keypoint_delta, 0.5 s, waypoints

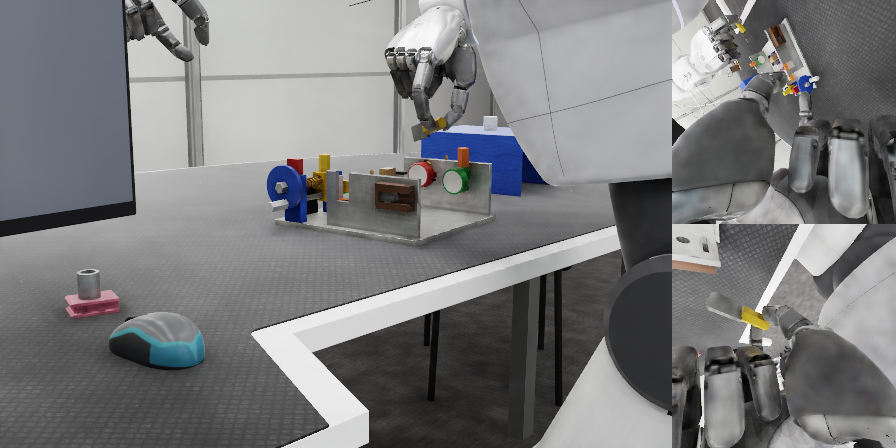R 136 87 1072, 7 97 -24, 88 5 47, 10, tips -46 -88 191, -46 -107 193, -28 -79 94, -8 -80 88, 11 -86 81. L -170 -14 1007, 66 75 6, -63 50 59, 24, tips -48 82 190, -47 115 190, -26 85 90, -5 87 85, 13 92 75. Camera 251, 0 20 98, 100 0 0

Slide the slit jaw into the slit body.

R533563457485507546462506544t500500500i500500500m500500500 L500500500497502503503497497t500501500i500499500
